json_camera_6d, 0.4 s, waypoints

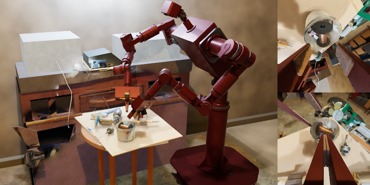R -68 98 1814, -1 87 -50, -100 0 2, 0. L -35 128 1739, -60 72 35, -50 1 -87, 44. Camera 857, 0 -94 -34
{"right": {"position": [-0.068, 0.098, 1.814], "rotation": [-0.012, -0.497, -0.868, -1.000, -0.003, 0.016], "gripper": 0.000}, "left": {"position": [-0.035, 0.128, 1.739], "rotation": [0.629, 0.692, -0.355, -0.497, 0.007, -0.867], "gripper": 0.044}}

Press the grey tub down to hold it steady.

{"right": {"position": [-0.067, 0.108, 1.814], "rotation": [-0.009, -0.498, -0.867, -1.000, -0.001, 0.011], "gripper": 0.000}, "left": {"position": [-0.035, 0.129, 1.740], "rotation": [0.630, 0.691, -0.356, -0.498, 0.007, -0.867], "gripper": 0.045}}
